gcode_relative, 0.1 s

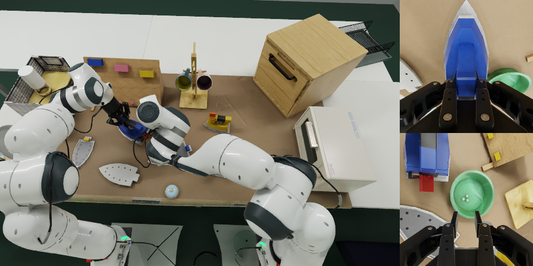R 489 172 178, 42 9 -90, 84 -40 36, 29. L 519 346 117, -15 -33 -93, 89 -45 2, 25. Camera -28 -24 1046, 48 1 -88, 3 -100 1

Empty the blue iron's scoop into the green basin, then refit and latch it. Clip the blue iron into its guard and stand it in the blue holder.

T1 G91 G1 X8.4 Y-25.8 Z3.7 A2.3 B2.0 C1.8 S49.7
T2 G91 G1 X-10.9 Y-25.0 Z2.2 A-0.8 B0.1 C5.3 S0.2
